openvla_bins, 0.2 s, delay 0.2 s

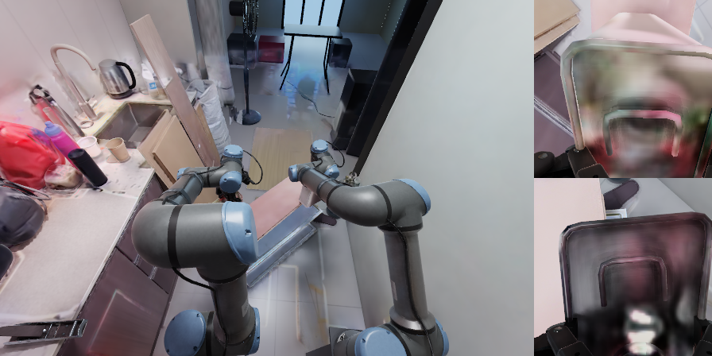R 278 32 1276, 11 58 81, 59 61 -52, 81. L -190 136 1034, -20 77 61, 72 53 -45, 71. Camera 1732, 3 -66 -75

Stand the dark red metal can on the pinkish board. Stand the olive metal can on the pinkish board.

116 112 145 128 125 125 117 147 122 145 127 129 129 91
